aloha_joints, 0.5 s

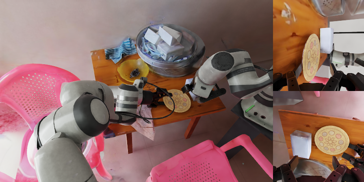R joints 9 -25 51 -161 -5 142 -101, 259 -221 159, 29 -23 -93, 36 93 -12, 87. L joints -10 59 -40 -101 -59 140 46, 340 -139 55, -46 -81 -38, -18 -33 93, 76. Camera -9 397 947, 45 -40 -80, -66 -75 0
[-0.179, 1.025, -0.707, -1.756, -1.031, 2.445, 0.808, 0.86, 0.151, -0.440, 0.899, -2.810, -0.084, 2.472, -1.756, 0.99]

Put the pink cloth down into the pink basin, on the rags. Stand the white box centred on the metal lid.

[-0.400, 0.640, -0.495, -1.906, -0.729, 2.537, 0.359, 0.84, 0.221, -0.401, 0.502, -2.984, 0.145, 2.637, -2.173, 0.99]
